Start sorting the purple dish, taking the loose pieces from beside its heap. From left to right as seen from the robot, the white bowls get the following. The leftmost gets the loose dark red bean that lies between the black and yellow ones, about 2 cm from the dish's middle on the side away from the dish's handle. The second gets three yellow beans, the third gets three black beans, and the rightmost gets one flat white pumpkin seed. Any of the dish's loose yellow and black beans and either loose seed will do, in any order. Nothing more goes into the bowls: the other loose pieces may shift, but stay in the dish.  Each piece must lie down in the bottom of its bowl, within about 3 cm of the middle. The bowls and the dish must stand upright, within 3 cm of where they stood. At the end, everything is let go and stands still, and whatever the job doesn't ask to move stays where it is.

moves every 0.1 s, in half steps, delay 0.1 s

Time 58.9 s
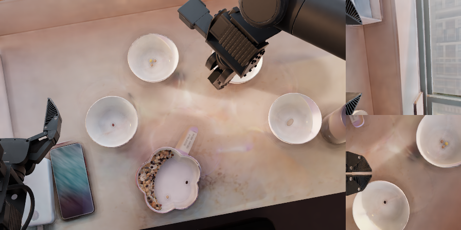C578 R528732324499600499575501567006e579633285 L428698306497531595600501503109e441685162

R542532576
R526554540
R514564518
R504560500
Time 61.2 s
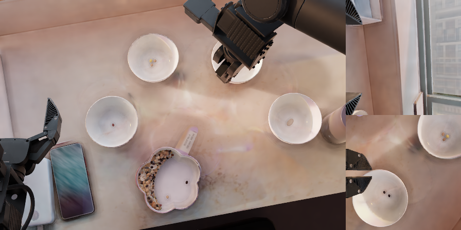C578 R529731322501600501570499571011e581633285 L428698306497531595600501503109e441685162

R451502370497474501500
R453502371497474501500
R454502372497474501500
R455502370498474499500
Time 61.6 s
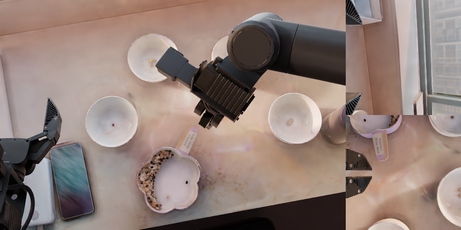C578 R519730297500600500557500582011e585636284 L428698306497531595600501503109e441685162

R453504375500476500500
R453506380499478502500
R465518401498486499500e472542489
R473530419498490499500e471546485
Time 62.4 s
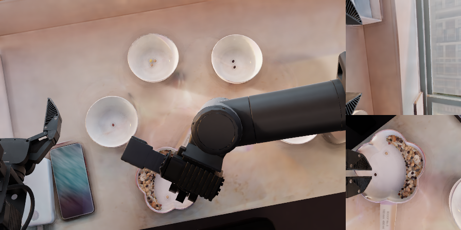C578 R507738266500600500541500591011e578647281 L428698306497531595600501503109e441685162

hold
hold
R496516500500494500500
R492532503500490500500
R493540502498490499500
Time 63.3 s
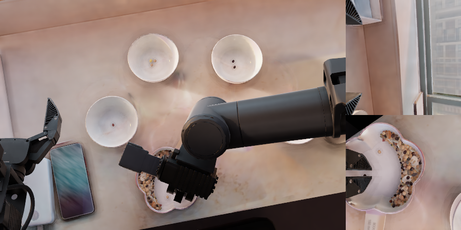C578 R505747266500600500535500594011e574651279 L428698306497531595600501503109e441685162

R501512498e501516492
R500506500500500500495e503514493
R499502497500500500495
R499500502500500500495
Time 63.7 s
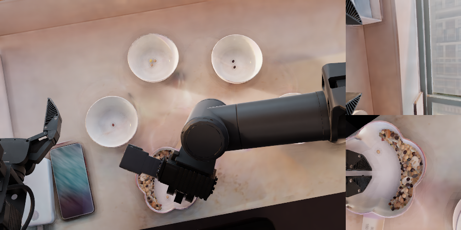C578 R505749266500600499534500594008e573653278 L428698306497531595600501503109e441685162

R501500503500500500495
R500498500500500500495
R500498500500500500495
R500478500500500500508
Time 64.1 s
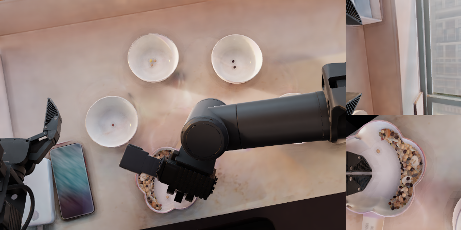C578 R505749266500600500534500594006e573653278 L428698306497531595600501503109e441685162

R500458500
R500434506
R499420508
R496432509
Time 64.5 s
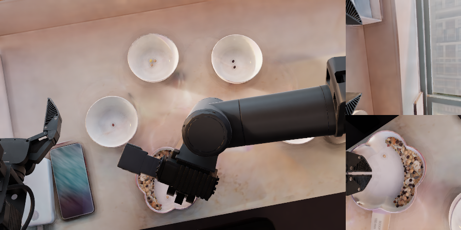C578 R506740265501600499534501594006e574650280 L428698306497531595600501503109e441685162

R498450510
R502476507
R500490506
R501498503
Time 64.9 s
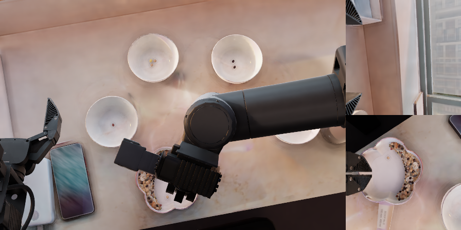C578 R505732266500600499534501594006e575645282 L428698306497531595600501503109e441685162

hold
hold
R500498504
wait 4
R508500518500504500500
R515500534
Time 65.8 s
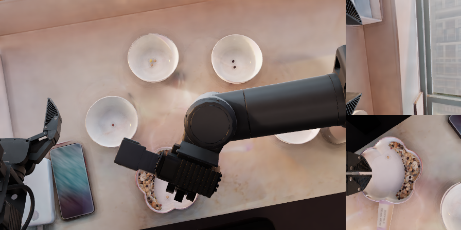C578 R505732266500600499534501594006e576644282 L428698306497531595600501503109e441685162

R529498571502510501500
R537498593502516501500
R548496616503524499500
R549496619500528500500
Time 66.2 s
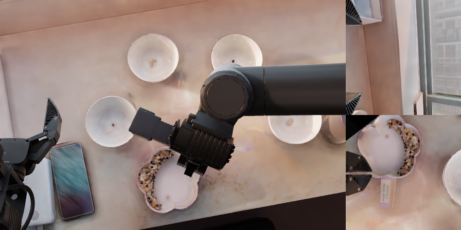C578 R512732280500600499542501591006e581642282 L428698306497531595600501503109e441685162

R551496624502530501500
R551498624502530501500
R552496622500530500500
R552496622501532498500
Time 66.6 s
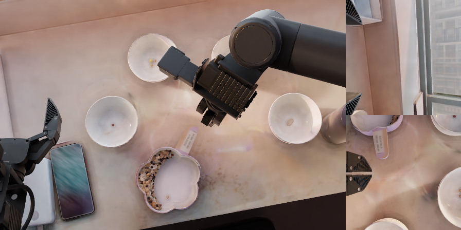C578 R522731304500600499559501581006e585639283 L428698306497531595600501503109e441685162

R550496623501528498500
R547496618500524500500
R538512602502518501500
R532532585503514499500
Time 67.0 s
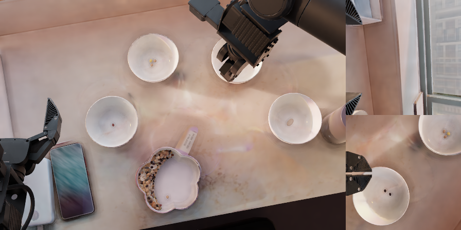C578 R533732329500600499573501568006e580635284 L428698306497531595600501503109e441685162

R517554545501506498500
R511564521
R504560501
R504548495
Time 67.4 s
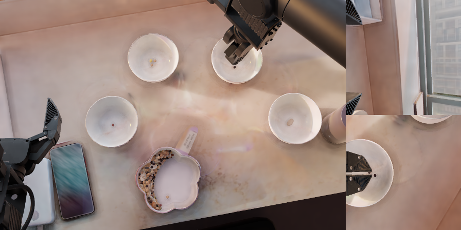C578 R536741338499600500576500565006e570636284 L428698306497531595600501503109e441685162

R500526496498500499514
R500512496498500499511
R501504496500498500508
R500504496
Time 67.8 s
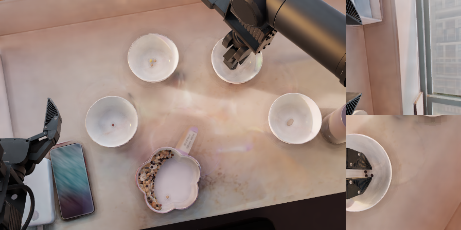C578 R536745338500600500576500565015e567639283 L428698306497531595600501503109e441685162

R499504497
R499504497
hold
hold
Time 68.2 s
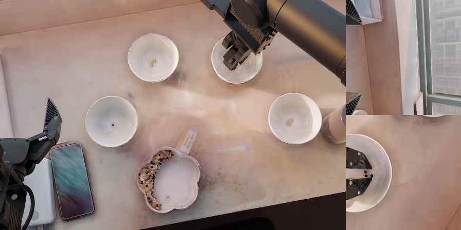C578 R536746338499600500576501565016e568639283 L428698306497531595600501503109e441685162

hold
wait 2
R500484500
R500468500
R499434504500500500540
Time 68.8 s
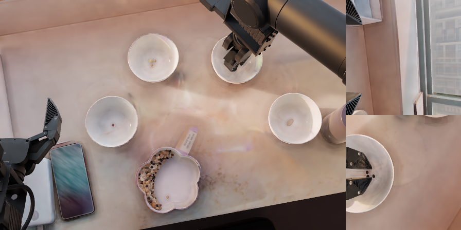C578 R537745337500600499575500566016e569638283 L428698306497531595600501503109e441685162

R500410504502500501540
R513402505502500501540
R528406500501500503540
R536426496501500503540
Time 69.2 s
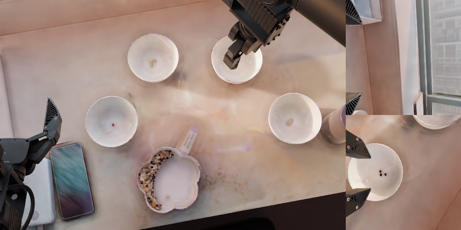C578 R539729336501600499575500566060e577631285 L428698306497531595600501503109e441685162

R541444494501502503540
R533464493502500501528e545464500
R525472497502500501516e532462499
R518482503501498498506
